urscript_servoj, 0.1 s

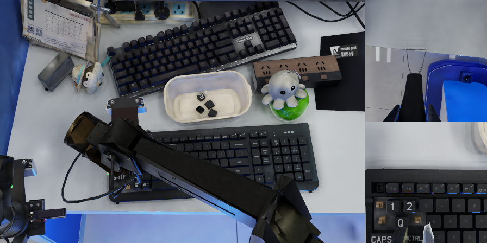R joints 59 141 132 -67 24 54, 327 122 71, 42 -1 -91, 4 -100 3, 14. L joints 2 58 41 -60 -1 -2, 185 310 86, 18 2 -98, 7 -100 -1, 23. Camera 4 4 878, 43 3 -90, 0 -100 -3
servoj([1.0347, 2.4569, 2.3054, -1.1621, 0.4122, 0.9430]) # right
rq_move(214) # right
servoj([0.0278, 1.0094, 0.7150, -1.0426, -0.0220, -0.0420]) # left
rq_move(187) # left

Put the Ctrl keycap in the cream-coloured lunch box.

servoj([0.9851, 2.4315, 2.2831, -1.1307, 0.3837, 0.8740]) # right
rq_move(226) # right
rq_move(255) # left
